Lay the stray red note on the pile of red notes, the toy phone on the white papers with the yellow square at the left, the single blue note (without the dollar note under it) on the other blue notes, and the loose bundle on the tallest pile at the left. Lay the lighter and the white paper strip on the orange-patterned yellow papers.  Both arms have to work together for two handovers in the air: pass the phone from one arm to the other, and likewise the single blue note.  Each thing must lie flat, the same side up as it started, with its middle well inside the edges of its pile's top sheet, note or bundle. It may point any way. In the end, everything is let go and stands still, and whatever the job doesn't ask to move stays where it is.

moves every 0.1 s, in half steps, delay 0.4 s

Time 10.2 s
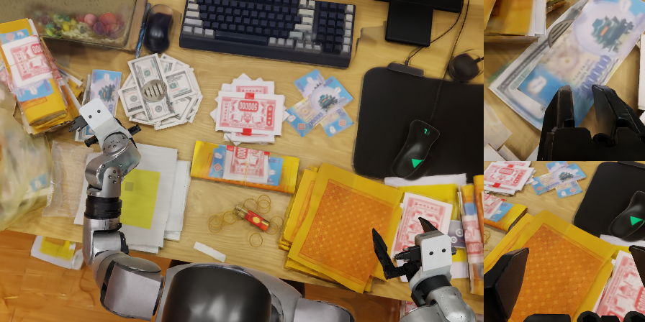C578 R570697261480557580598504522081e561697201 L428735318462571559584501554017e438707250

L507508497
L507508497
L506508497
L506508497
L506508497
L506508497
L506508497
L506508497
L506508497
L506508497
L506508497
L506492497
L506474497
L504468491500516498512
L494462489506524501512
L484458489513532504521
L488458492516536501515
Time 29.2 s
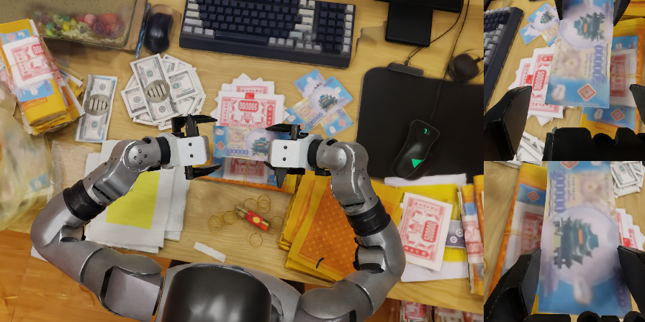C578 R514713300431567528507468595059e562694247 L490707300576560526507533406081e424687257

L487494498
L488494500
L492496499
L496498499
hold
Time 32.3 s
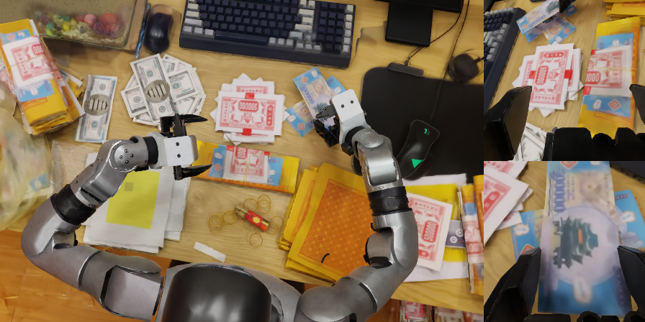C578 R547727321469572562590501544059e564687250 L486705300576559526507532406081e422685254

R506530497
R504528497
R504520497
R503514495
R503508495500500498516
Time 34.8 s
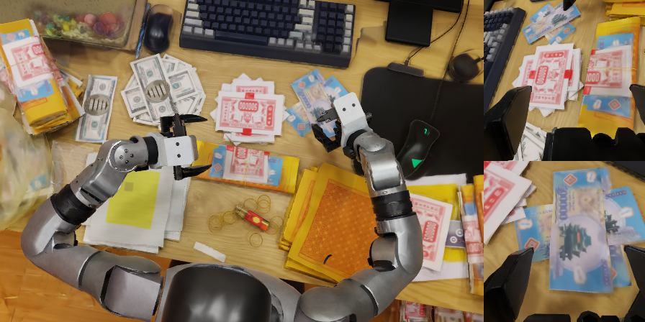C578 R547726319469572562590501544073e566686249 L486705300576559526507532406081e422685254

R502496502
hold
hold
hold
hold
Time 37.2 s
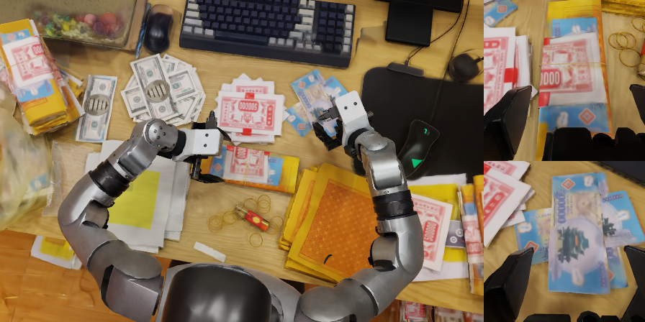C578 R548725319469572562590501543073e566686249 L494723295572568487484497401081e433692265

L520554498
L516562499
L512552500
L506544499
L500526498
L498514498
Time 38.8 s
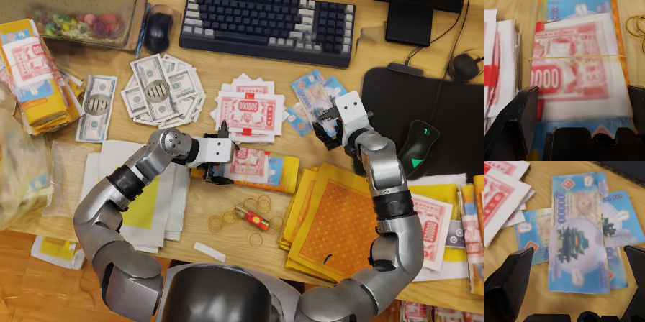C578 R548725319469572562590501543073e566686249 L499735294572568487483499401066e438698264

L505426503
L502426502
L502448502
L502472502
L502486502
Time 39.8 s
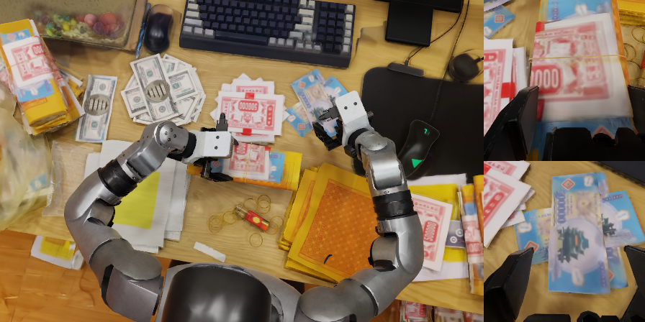C578 R548725319469572562590501543073e566686249 L498722294572568487484497401066e435693266

hold
hold
hold
hold
L499498504500498498490e500500500
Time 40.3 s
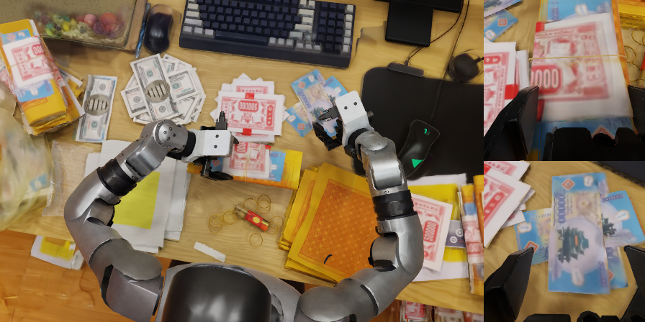C578 R548725319469572562590501543073e566686249 L498721294572568487484498401066e435692267

L496494513497490496490e498500498
L489488528497476493490e491498494
L477484543496460489490e485498486
L466480555493448485490e478498480
L453474564493440483490e475498476
L437470569493434485490e474494472
L421470570494428487490e472492469
L407470566492426489490e469488467
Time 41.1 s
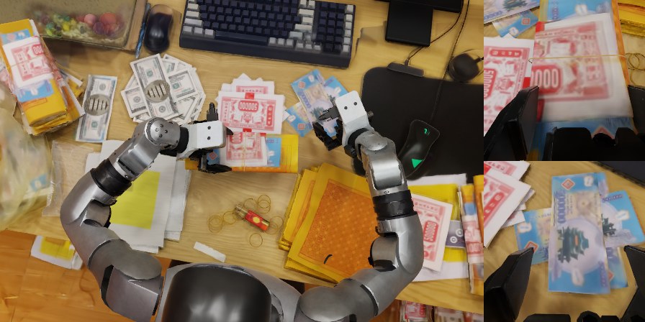C578 R548725319469572562590501543073e566686249 L496718299577564498500497400066e433692265

L395470556492426489490e469486465
L386470546493426493490e471482465
L384472532491430498490e471480465
L388468519492436501490e474476468
L389470506491442506490e476474470
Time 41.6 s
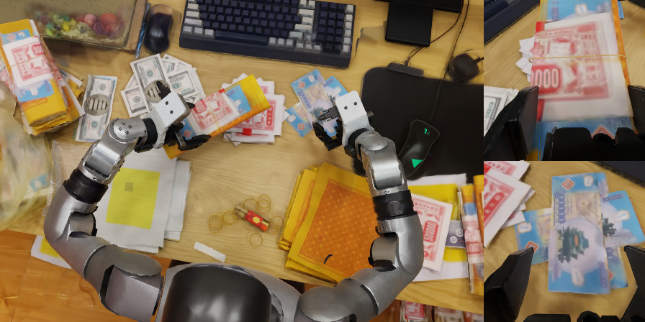C578 R548725319469572562590501543073e566686249 L480712314573558535549491413066e427690259

L397470495492448510490e480474471
L408472485492456512490e483474473
L421472480494462511490e485474474
L433472478494468513490e488476478
L445476478496476513490e490478481
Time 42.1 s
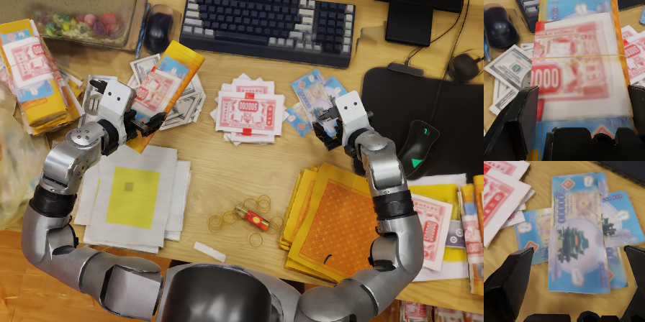C578 R548725319469572562590501543073e566686249 L455706319547562563585489448066e421685252

L455482478496482513490e493482485
L464488482496486511490e494486489
L478490490497490507490e497490494
L484500493497494505490e497494496
L489506496496496503490
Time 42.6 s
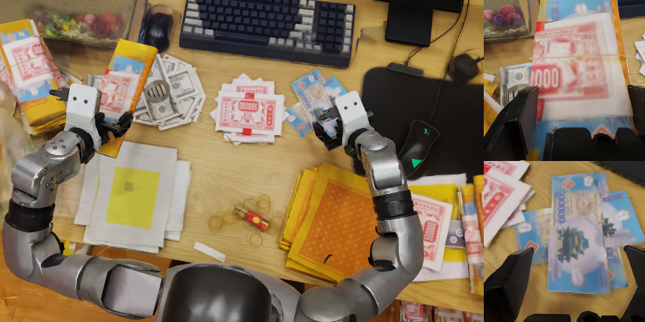C578 R548725319469572562590501543073e566686249 L441700315525567570595496470066e419680247

L489508496
L491508498
L491506498
L491506498
L494506499
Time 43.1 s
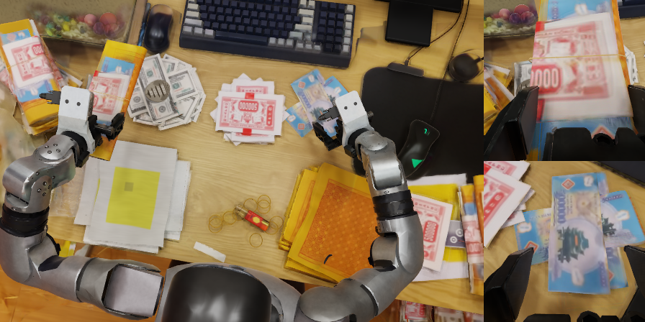C578 R548725319469572562590501543073e566686249 L438697313520568571596499474066e418678246

L496502501
hold
hold
hold
hold
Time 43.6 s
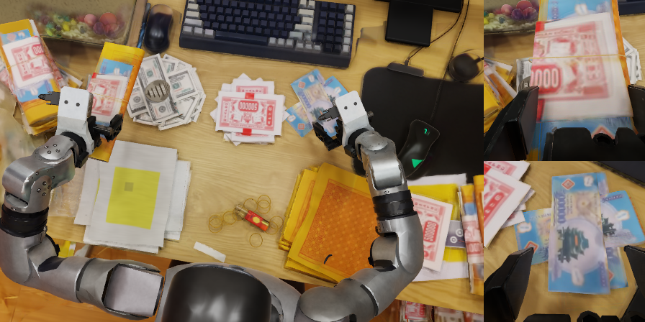C578 R548725319469572562590501543073e566686249 L437698313519569570597499475066e418678246

L471500509502484498490
L443500521501468496490
L450498517501472496490
L448500518501470496490
L439498522503466495490
L453498519504472497490
L447500520504470497490
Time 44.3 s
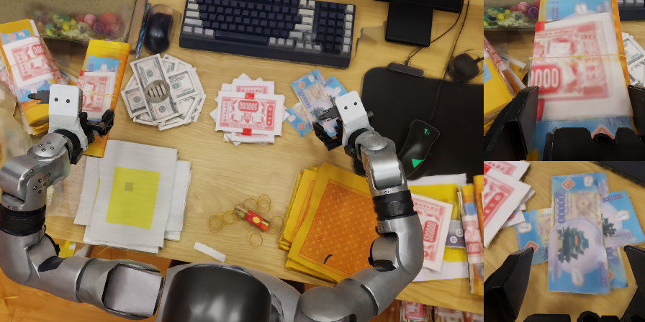C578 R548725319469572562590501543073e566686249 L431698314511568572599499485066e418678246

L437500522504464497490
L450500517503472495490
L447502522502470498490e509506525
L438502530502466498490e513504536
L449504522500472498490
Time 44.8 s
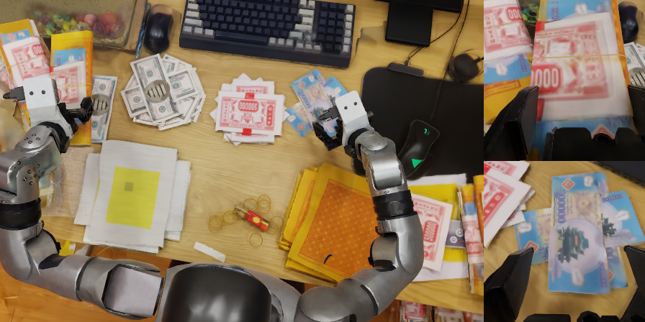C578 R548725319469572562590501543073e566686249 L420698319496567574600496508066e418678247

L449520524494470501490
L448518540498466500490
L456512539498472500490
L460534528494478503490
L467544531494482503490
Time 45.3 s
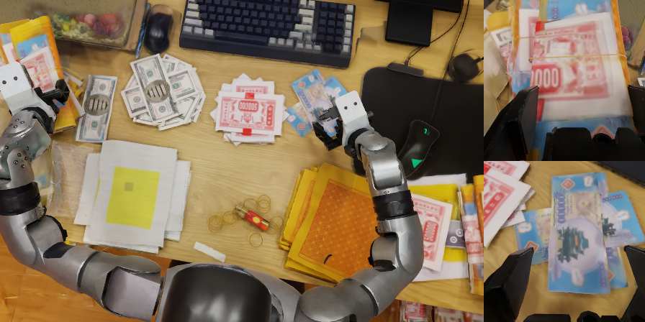C578 R548725319469572562590501543073e566686249 L408698324481566573595493531066e420678253

L478540524496488503490
L486534511497494505490
L496520503
L505508505
L505500505500502502516
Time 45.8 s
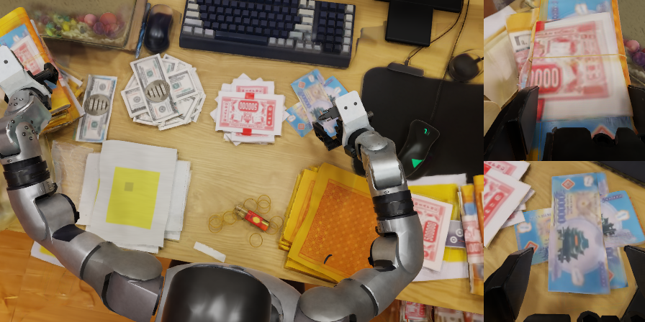C578 R548725319469572562590501543073e566686249 L400703332468566568587492548066e424677262

L507500503500502502516
L507500503500502500512
L507500505
L505500503
L505500503
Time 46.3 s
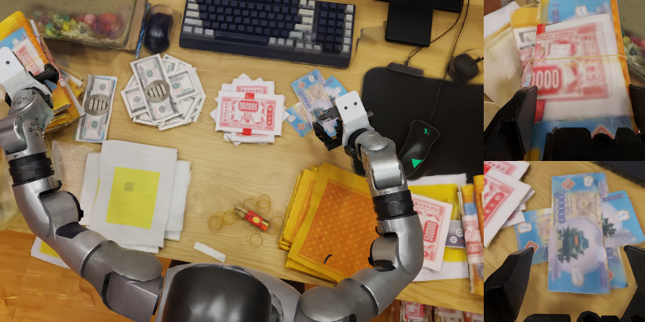C578 R548725319469572562590501543073e566686249 L399706333466567566586494550074e425678263

L503498504
L502488502
L500480500
L501472494
L501464492
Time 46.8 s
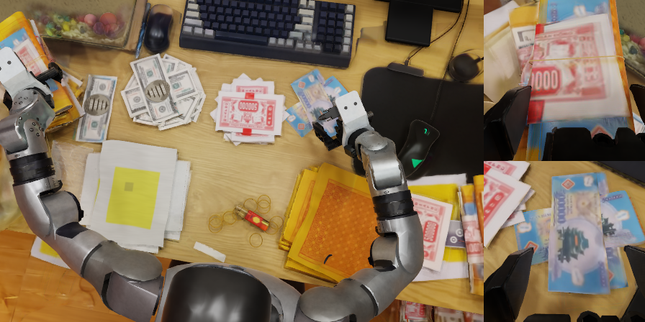C578 R548725319469572562590501543073e566686249 L399706333466567566587495550081e425678263

L504458487
L507452484
L506468487
L505484495
L500494498
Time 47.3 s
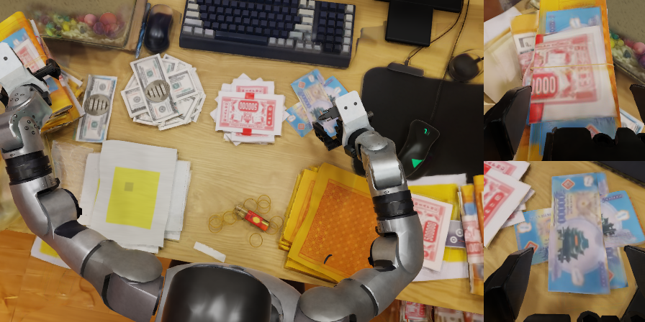C578 R548725319469572562590501543073e566686249 L400701333466567567587495549081e425676263

L498494498
L498496498
L498496498
hold
hold
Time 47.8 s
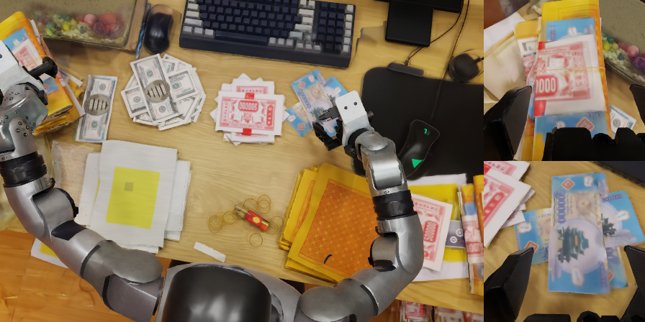C578 R548725319469572562590501543073e566686249 L401696331467567567587495549081e425675263

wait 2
Re500502498
R503496506506500501500e499506496
R506492511513502502500e499512492
R511490516520504500500e497520486
R516484521527506501500e496526480
R527476524535508500500e496530476
R539470521540512497500e495534471
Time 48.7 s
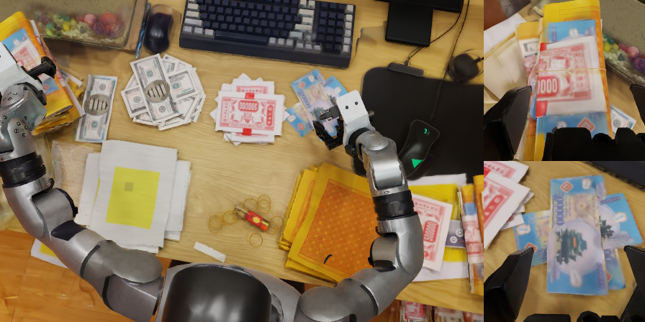C578 R548724320469570564590501543073e566686248 L400696331466566567587494549081e425674263

R552462517546516494500e493538463
R563456509549518489500e490540459
R576454494550522485500e489540453
R590450479551524478500e488538445
R601450461549526470500e485536442
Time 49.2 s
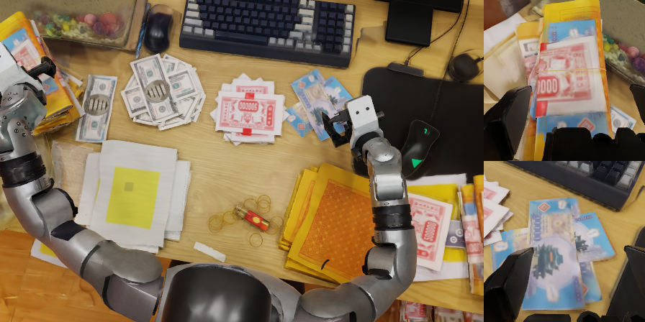C578 R554721324474555580593493536073e565692243 L400696331466567567587494549081e425674263

R605454440544528463500e482534436
R605456417539530456500e479530431
R599462400531530449500e476526425
R588468384522528443500e474520424
R576474374513524439500e471514422
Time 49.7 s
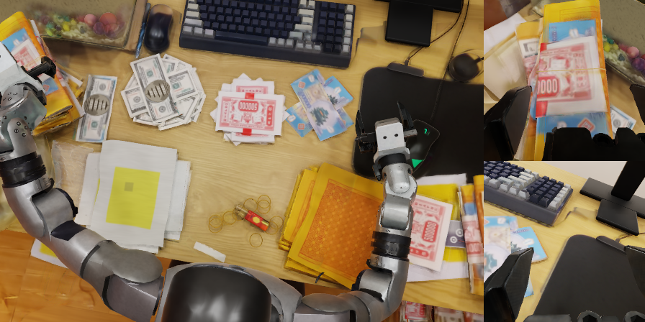C578 R573714319496526597595472512073e562701231 L400696331466567567587494549081e425674263

R560480365502520436500e469508420
R543488362492516436500e465502421
R527496363482512436500e463496421
R512504368473508440500e464490425
R503510371465506443500e463484430
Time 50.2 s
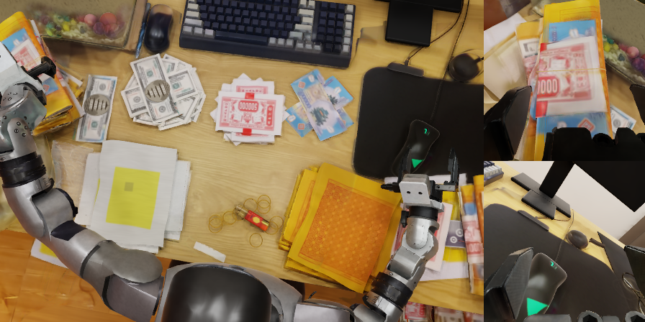C578 R594709295524505597577438484073e556706215 L400696331466567567587494549081e425674263

R493518377460502450500e461480434
R489520384457500457500e465478441
R484524391457498465500e466476447
R482524402458498471500e467476453
R482522412461498477500e470476459
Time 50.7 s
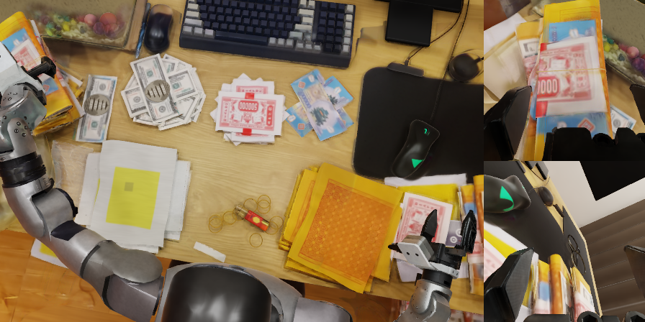C578 R601710266535507594541409492073e548704199 L400696331466567567587494549081e425674263

R482520426466498484500e473478466
R485516442472500489500e479482473
R488510459481500495500e484486481
R493506473489500498500e492490487
R495506483492500501500
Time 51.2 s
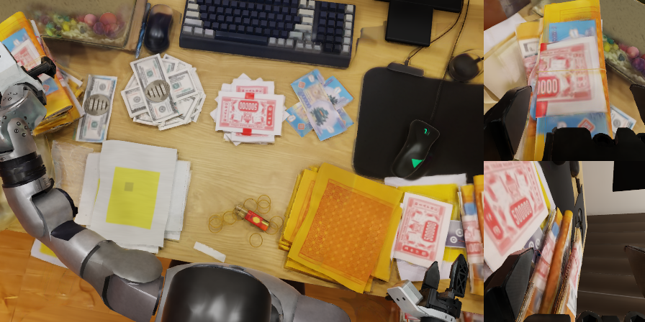C578 R598714245538525589518404519073e542700190 L400696331466567567587494549081e425674263

R497506484494502501500
R497506486
R495504487
R495504487
R496502491
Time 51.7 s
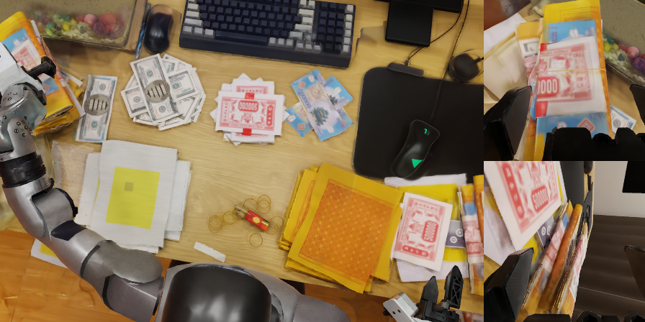C578 R597715240538531587514405527073e540699188 L400696331466567567587494549081e425674263

R497502496
hold
hold
hold
hold
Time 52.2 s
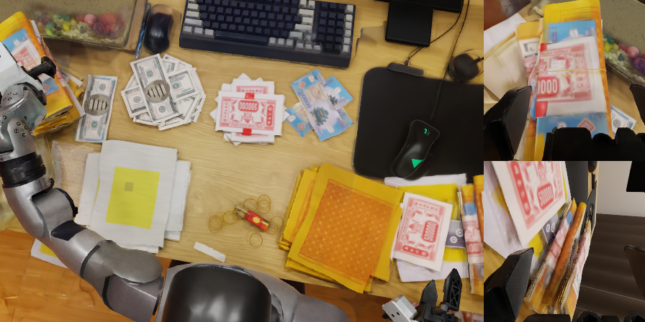C578 R597716238539533586514406529073e540698187 L400696331466567567587494549081e425674263

R502512500
R506522501
R508536501
R506532501
R506530501
R509532502
R509534504496498501500
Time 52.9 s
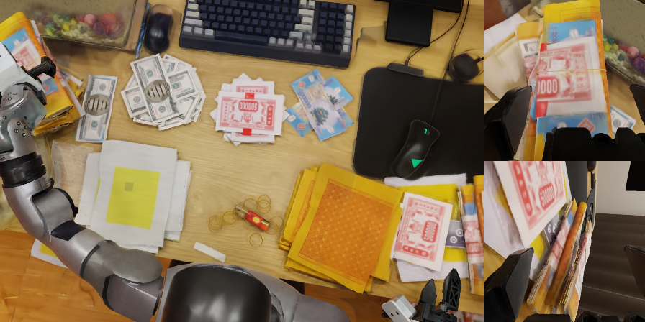C578 R597717239539531586515405528073e540699188 L400696331466567567587494549081e425674263

R510534508
R506534511
R504524509
R501514504
R504512509
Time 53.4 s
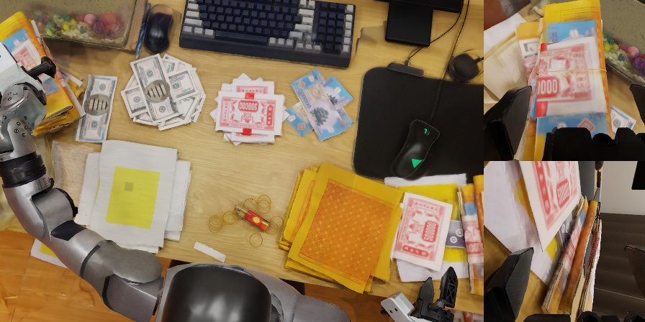C578 R599723239539532586515405528073e542701190 L400696331466567567587494549081e425674263

R507512517
R508512523
R509512525
R509512525
R509510525
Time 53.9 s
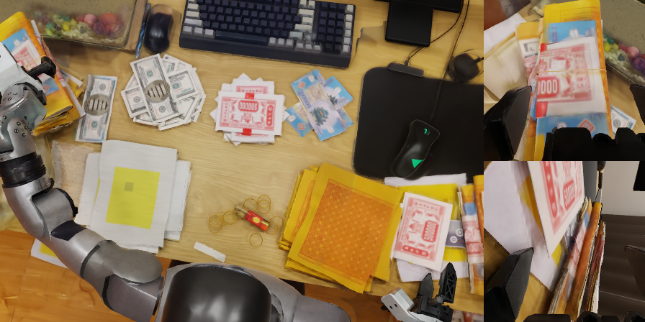C578 R599725242539531587514405528073e543702192 L400696331466567567587494549081e425674263

R505510517
R501510508
R499508504496498503483
R498506502496498503483
R499500504498498500476
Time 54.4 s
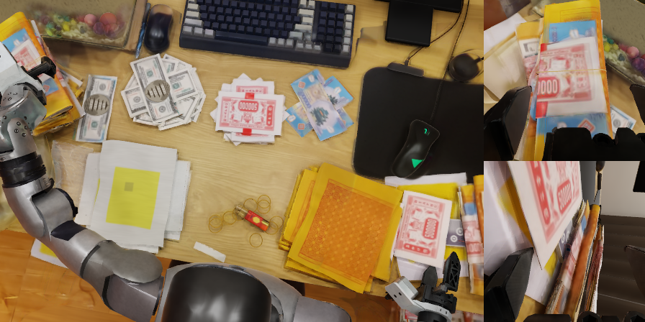C578 R602725246539531587514405528073e545703195 L400696331466567567587494549081e425674263

R501494504500500500484
R501492504500500498478
R501490504500500498485
R503490504500500500478
R502490502500500500484
